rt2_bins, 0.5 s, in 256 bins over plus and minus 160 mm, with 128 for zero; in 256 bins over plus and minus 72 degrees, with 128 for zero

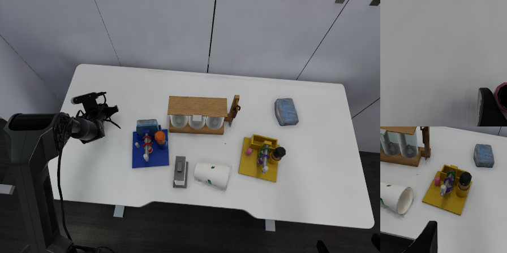R 98 -278 365, 81 13 -58, 19 -98 5, 100. L 504 412 61, 72 28 -63, 39 -92 5, 22. Camera 83 24 858, 42 4 -91, 9 -100 0

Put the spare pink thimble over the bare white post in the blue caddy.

0 128 128 128 128 128 128 0 82 136 136 93 155 153 213
